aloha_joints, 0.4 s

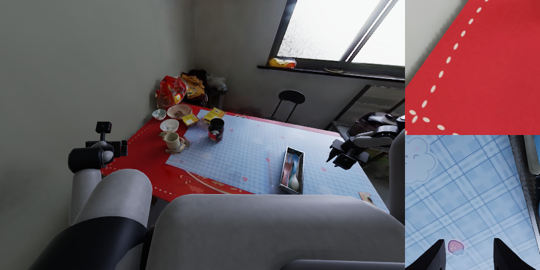R joints -44 86 -54 -77 -34 -52 -43, 359 -517 162, -1 -1 -100, 78 63 -1, 27. L joints 28 28 51 -147 21 74 -16, 410 468 200, 70 33 -63, 25 -94 -22, 89. Torso joints 651. Base. Camera 61 59 627, 71 1 -71, 1 -100 0
[0.496, 0.491, 0.882, -2.558, 0.364, 1.284, -0.275, 0.99, -0.763, 1.498, -0.937, -1.345, -0.602, -0.901, -0.758, 0.30, 0.651, 0.000, 0.000, 0.000]

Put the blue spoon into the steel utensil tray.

[0.496, 0.491, 0.882, -2.558, 0.364, 1.284, -0.275, 0.99, -0.763, 1.510, -0.946, -1.352, -0.592, -0.892, -0.757, 0.30, 0.651, 0.000, 0.000, -0.001]
